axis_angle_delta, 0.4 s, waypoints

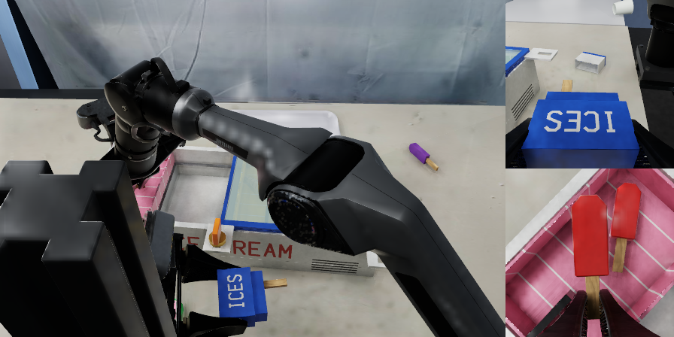R 354 157 104, 28 26 -92, 67 -74 -1, 8. L 136 -15 127, 13 -95 -27, -99 -13 -4, 63. Camera -157 -48 592, 75 2 -66, 3 -100 0

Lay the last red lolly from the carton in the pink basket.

right position: 1.1 0.5 -1.4; rotation: 0.38 -0.84 -0.39 2.2; gripper: 0.0
left gripper: 2.3
